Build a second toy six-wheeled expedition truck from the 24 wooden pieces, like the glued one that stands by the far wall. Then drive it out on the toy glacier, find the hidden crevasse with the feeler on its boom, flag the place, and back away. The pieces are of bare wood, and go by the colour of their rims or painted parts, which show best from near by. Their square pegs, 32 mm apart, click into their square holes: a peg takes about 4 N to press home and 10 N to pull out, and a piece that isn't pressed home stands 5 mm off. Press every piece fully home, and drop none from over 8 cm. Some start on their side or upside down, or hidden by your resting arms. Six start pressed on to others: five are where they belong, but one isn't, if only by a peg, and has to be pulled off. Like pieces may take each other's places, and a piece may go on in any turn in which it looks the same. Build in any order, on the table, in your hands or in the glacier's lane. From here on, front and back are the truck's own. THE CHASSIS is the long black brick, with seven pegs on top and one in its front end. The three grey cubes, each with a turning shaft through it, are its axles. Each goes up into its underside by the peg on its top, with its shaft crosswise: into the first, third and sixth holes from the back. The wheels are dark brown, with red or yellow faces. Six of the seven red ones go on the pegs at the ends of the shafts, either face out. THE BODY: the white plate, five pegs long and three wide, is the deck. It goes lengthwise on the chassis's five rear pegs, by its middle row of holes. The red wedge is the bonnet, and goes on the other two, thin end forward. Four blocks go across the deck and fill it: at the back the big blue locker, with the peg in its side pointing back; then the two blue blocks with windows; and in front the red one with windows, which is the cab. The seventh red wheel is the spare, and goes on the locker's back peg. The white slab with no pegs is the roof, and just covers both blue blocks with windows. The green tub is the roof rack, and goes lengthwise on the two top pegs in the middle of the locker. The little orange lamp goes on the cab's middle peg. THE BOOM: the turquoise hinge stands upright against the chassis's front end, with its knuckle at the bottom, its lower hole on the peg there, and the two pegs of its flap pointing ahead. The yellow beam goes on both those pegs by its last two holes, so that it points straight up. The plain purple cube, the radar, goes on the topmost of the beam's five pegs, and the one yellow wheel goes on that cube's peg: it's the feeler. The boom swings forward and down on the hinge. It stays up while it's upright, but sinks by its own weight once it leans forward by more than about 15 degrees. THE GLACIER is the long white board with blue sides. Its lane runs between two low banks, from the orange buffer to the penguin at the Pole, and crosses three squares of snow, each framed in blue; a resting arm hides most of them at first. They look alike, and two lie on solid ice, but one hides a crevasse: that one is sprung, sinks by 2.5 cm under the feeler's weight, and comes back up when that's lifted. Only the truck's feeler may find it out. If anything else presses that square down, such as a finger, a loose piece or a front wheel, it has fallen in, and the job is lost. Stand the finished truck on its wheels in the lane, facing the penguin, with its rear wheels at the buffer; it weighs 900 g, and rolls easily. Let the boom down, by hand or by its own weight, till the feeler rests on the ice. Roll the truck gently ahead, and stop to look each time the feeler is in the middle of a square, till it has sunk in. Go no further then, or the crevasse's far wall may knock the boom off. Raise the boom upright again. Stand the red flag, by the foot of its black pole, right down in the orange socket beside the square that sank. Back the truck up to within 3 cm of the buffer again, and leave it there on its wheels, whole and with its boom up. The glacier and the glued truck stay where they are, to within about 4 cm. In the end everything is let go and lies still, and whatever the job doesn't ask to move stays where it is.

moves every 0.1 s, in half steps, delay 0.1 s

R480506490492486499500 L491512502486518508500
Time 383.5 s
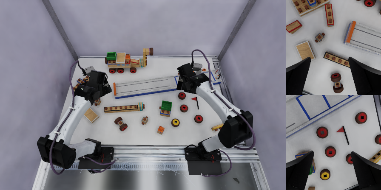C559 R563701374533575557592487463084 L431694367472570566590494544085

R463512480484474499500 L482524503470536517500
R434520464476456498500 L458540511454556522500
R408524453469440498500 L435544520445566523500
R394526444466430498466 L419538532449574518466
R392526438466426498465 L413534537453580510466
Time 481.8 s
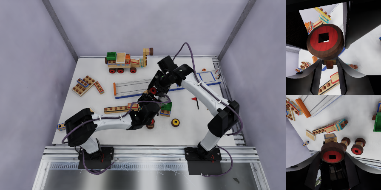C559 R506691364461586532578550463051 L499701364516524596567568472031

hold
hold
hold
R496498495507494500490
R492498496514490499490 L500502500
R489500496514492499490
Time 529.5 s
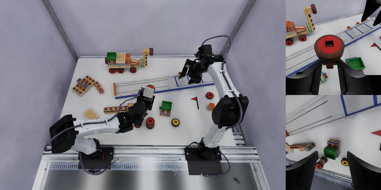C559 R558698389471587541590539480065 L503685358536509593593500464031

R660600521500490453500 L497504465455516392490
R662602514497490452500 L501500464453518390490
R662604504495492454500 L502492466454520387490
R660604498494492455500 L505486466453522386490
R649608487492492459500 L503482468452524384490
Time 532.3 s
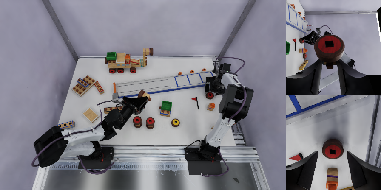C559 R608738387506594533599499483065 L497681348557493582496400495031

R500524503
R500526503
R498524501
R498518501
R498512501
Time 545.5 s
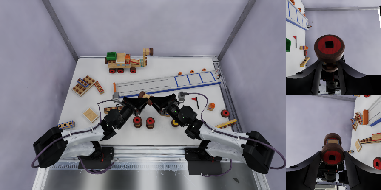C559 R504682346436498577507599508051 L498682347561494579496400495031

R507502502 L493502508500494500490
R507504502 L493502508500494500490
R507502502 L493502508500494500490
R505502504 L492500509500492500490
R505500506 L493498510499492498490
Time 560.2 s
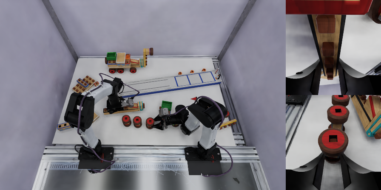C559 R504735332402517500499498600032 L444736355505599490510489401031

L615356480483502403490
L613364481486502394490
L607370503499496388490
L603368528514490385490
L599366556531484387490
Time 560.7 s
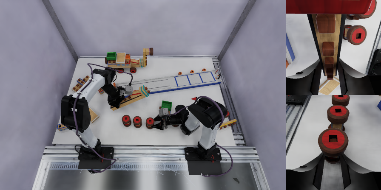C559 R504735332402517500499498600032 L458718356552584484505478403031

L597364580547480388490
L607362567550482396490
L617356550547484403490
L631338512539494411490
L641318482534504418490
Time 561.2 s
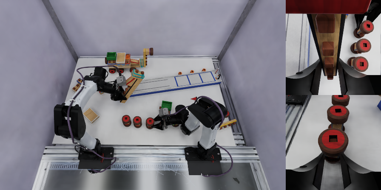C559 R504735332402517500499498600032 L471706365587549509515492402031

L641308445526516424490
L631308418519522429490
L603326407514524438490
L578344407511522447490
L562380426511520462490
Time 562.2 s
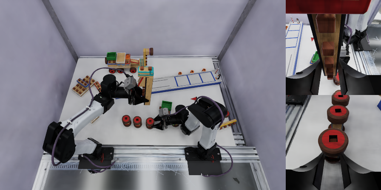C559 R504735332402518500499498600032 L501677345600505498498493400031

L504464499510498490490
L504464499510498490490
R504498495494498492490 L504468499511498492490
R509498488485498484490 L502472499510498493490
R518466501499494481490 L500480497506500495490
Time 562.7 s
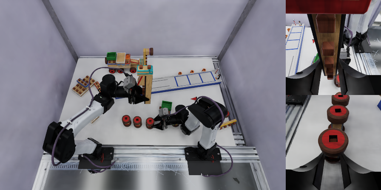C559 R504735332402519500500499600032 L502675346600503499499495400031

R526438515513490480490 L502484496505500496490
R542412533536486485490 L502492496
R558406534552484486490
R570418518559480486490
R572426504564478485490
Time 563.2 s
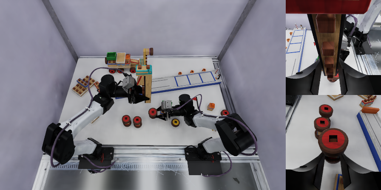C559 R509717343403524507501476597032 L502672345600500499499498400031

R568426494572478486490
R563422491578478487490
R553420488586478486490
R543418488591478485490
R530418490596480481490
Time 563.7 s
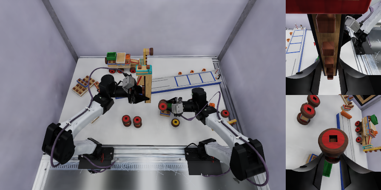C559 R523701348406528517493432573032 L502672345600500499499498400031

R521418495598484477490
R504416502598490477490
R492412513598498477490
R464418509582502486490
R438418504571502495490
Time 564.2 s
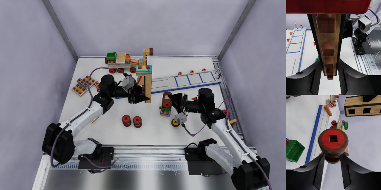C559 R526688349408528528479406526032 L502672345600500499499498400031

R426442490546496501490
R428470484522492503490
R456488491510496503490
R479496498
R496490501504502505490
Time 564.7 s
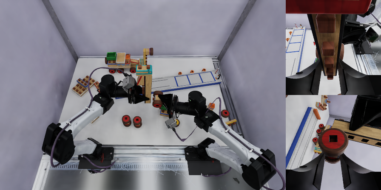C559 R513682346407525528475403504032 L502673345600501499499497400031

R499488498504500505490
R496490495
R495492494
R495492494
R497496492
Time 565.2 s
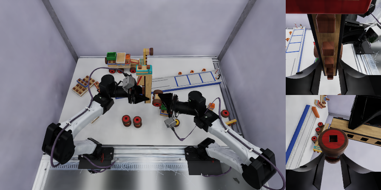C559 R513681347408524530476403503032 L502673345600501499499497400031

R498498494
R498500494
R499504496
R499506496
R499506496
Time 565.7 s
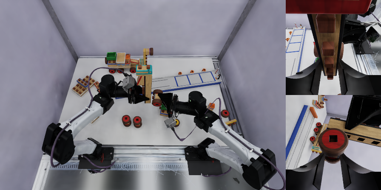C559 R513680347407522530477403502032 L502673345600501499499497400031

R499504498
hold
hold
hold
hold
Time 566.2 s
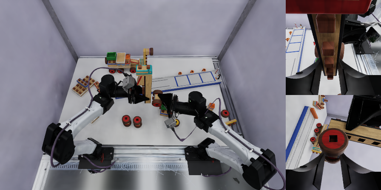C559 R513680346407522529477403502032 L502673345600501499499497400031

hold
R493506500497500500490
R483508500496498501490
R479504495497496502490 L502498499
R481500494498494504490 L503496498503502500490
R488494491 L502496503504500499490
R492494486500494503490 L502494506
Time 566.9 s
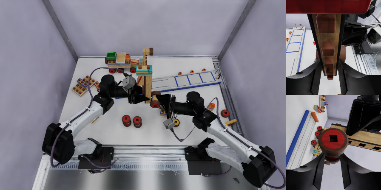C559 R510681345406523526478403503032 L502673345600501499499497400031

R491496484500492503490 L500494513506496498490
R491496482500492503490 L499494518506492498490
R489496478500490503490 L498492521508490497490
R489496476498488501490 L499492526509490498490
R490486480502490503490 L500498517504492499490
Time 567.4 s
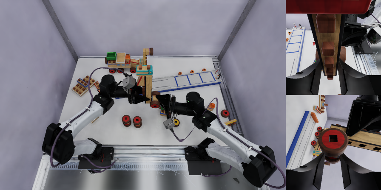C559 R510681345406522526478403504032 L502673345600501498498497400031

R492474486506492505490 L501504512501496502490
R492464489510494507490 L502510509500496503490
R492456489513494508490 L502516509495496504490
R492450489514494509490 L500520510495496504490
R490446490517494510490 L499522508494496505490
R490454490516490518490 L500520510495496504490
R491462492513486525490 L500516510495496504490
R491470492513482530490 L500514510
R490476490511478534490 L500510510497496502490
R487482490508476534490 L500508510498496501490
R487486490505476534490 L500504510500496500490
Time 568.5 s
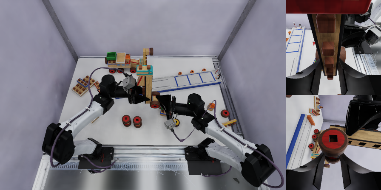C559 R510682345403512522488401502032 L502673345600501499499497400031

R488488491503480530490 L502500506503500500490
R487490490503482525490 L504496502503502498490
R488490487504482522490 L504490499505502496490
R489486486503484518490 L505486496506504495490
R490488483504486512490 L507484492506506495490
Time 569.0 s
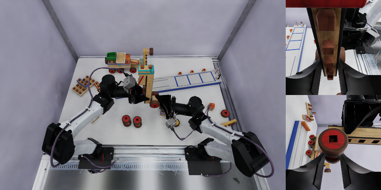C559 R509684347401498517503400504032 L502674346600503501501496400031

R487488480502486506490 L507482490508508494490
R489484478503490498490 L507482490508508494490
R489480478504494489490 L508482491508508494490
R489480478504494489490 L508482491508508494490
R488482484503494490490 L506482495508504494490
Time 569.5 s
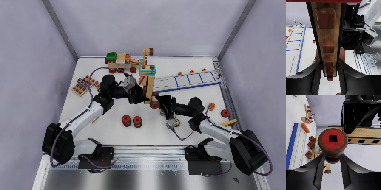C559 R509684345401497516503400504031 L502674345600502499499496400031

R487486492504496495490 L504486502506502495490
R485490494502494496490 L504490505506500498490
R485492494500494497490 L504492505505500496490
R485492494500494497490 L504492505
R485492494500494497490 L504492505
R485492494500494497490 L504492505
R483492487500490497490 L506494501
R481494481502488499490 L509496496503504498490
R479494475503484500490 L511496492503506498490
R480494473503482500490 L512498489503506498490
R480494473503482500490 L513498490503506498490
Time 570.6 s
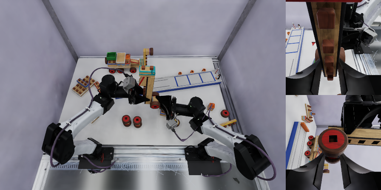C559 R509683345401499516502400502031 L502673344600501497497497400031

R480496473503484500490 L513498490503506498490
R480496473503484500490 L513498490503506498490
R480496473502484499490 L511500492
R480498473500484500490 L511500492
R480498473500484500490 L511502492
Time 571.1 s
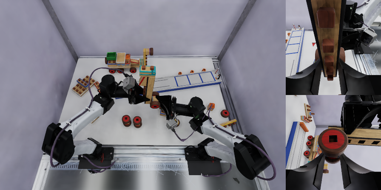C559 R509682345401498516502400501031 L502672344600500497497498400031

R480498473500484500490 L511502492
R480500473500484500490 L511502492
R480500473500484500490 L511504492
R480500473499484498490 L511504492
R480502473499484498490 L511504492
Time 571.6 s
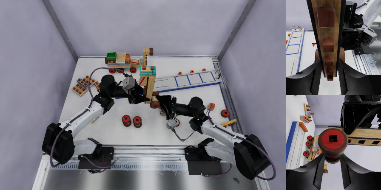C559 R509682345401498516502400501031 L502672344600500497497499400031

R474502465499490506490 L513502490
R469502458500496513490 L513500488502506499490
R470498460499496508490 L514500489502506499490
R475494463500494500490 L514500489502506499490
R479490471501486492490 L514500495
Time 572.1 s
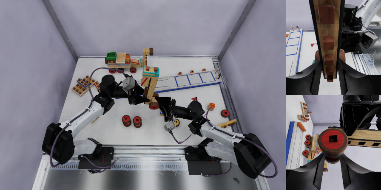C559 R508682343402494520506400500031 L503672343600500494494499400031

R483490477503480488490 L510502497
R483494483503474490490 L510504500
R480498487501470494490 L508506501
R480504483500470503490 L507508500
R479508478498474507490 L508508497
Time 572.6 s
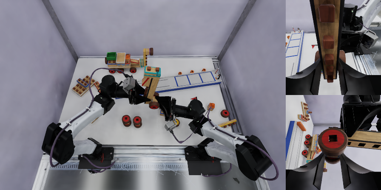C559 R508681344402495519505400499031 L503671343600499495495500400031

R477508472497480510490 L507508492
R478510464496486508490 L509508488498508501490
R480506460497488502490 L509508486498508501490
R480502463498492497490 L509506488498508501490
R481500467497486492490 L508508491
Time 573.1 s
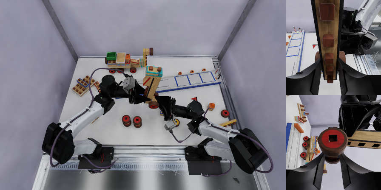C559 R508682344402490518510400499031 L503671343600499496496500400031

R483500473499482488490 L508508494
R481502474500480490490 L508510494
R481504477498480491490 L506510498
R481504477500480493490 L506510498
R479504475500480493490 L506510498
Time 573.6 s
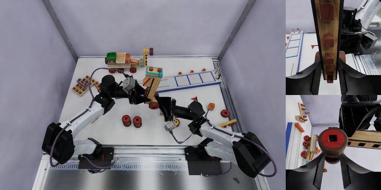C559 R508681343402491519509400499031 L503671342600498494494501400031

R479504475500480493490 L506510498
R478504477500480493490 L507510500
R479504478500480493490 L506510498
R479504478498480494490 L506510498
R476500468503480510490 L513512490497506502490
R472498459507478527490 L517514483497510502490
R471490454507482522490 L517516483497510502490
R475478449506488515490 L517516483497508502490
R479470448506488498490 L516510481496508501490
R480466453506484488490 L515510484497508502490
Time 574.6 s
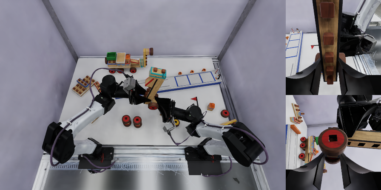C559 R507682343404483521517402498031 L504671342600498493493501400031

R479470465509476486490 L513516490497504502490
R476476478511470484490 L510522497494502505490
R474486485510464490490 L508526501494500505490
R473496483508460497490 L507530500490502507490
R471506477504464505490 L506532495489504508490
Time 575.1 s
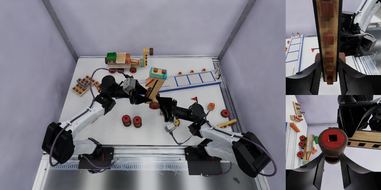C559 R509679343403486519513401495031 L505668341600496492492505400031

R470508470501470512490 L507534490489506508490
R470502460499478508490 L509532486489508508490
R473502450498484504490 L513530480489510508490
R477494452499486496490 L512528479490510507490
R478488457500484490490 L513526483490508507490
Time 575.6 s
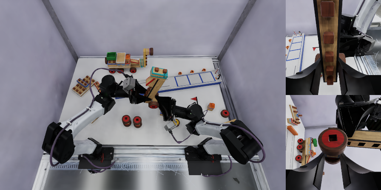C559 R508681343403481517519402495031 L504669342600497493493504400031

R477490462502482489490 L510526487490506507490
R475490466504480492490 L510528490490504507490
R473494470504480495490 L508530494490504507490
R473494473504480495490 L506530495490502507490
R473494473504480495490 L506530495490502507490
